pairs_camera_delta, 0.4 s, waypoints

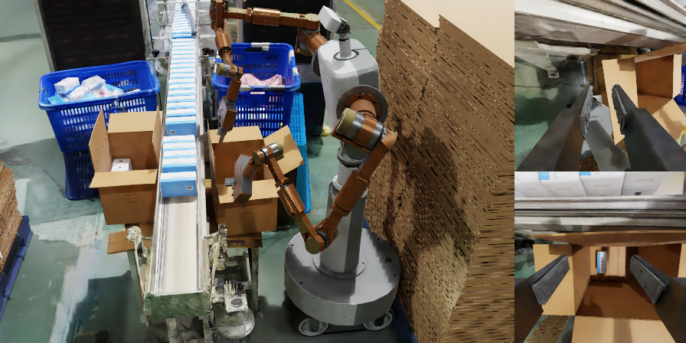R -154 -148 2034, -29 85 44, -17 -50 85, 61. L -85 73 1818, -32 42 85, 1 -90 45, 18. Camera 1490, 0 -83 -56

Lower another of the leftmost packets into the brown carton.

R: position x=-121 y=-31 z=+13 rotation rx=-12.5 ry=+3.5 rz=-1.0 grip=-1 | L: position x=+53 y=+45 z=+50 rotation rx=+7.7 ry=+3.8 rz=-0.9 grip=-13
